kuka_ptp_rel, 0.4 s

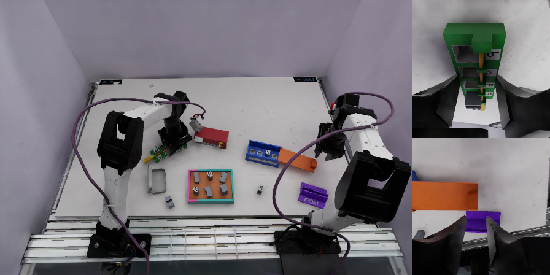R joints -18 86 65 -55 0 1, 266 -392 112, 24 -8 -97, -33 -94 0, 31. L joints -23 127 97 -60 0 36, 370 167 23, 0 0 -100, -86 -51 0, 54. Camera -172 7 881, 56 1 -83, -2 -100 -2

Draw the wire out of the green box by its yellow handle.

R: GRIP(30.1)
L: GRIP(13.0)
